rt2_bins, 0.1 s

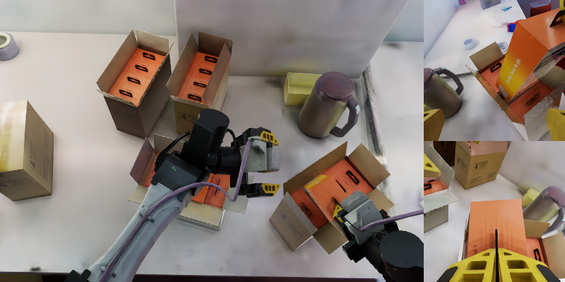R 208 -148 376, 83 31 -47, 49 -80 35, 2. L 307 -22 367, 9 -94 -32, -97 -1 -26, 84. Camera -1 129 1022, 48 -3 -87, 0 -100 3

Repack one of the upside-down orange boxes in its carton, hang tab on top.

0 131 130 128 125 134 125 255 128 128 128 128 128 128 29
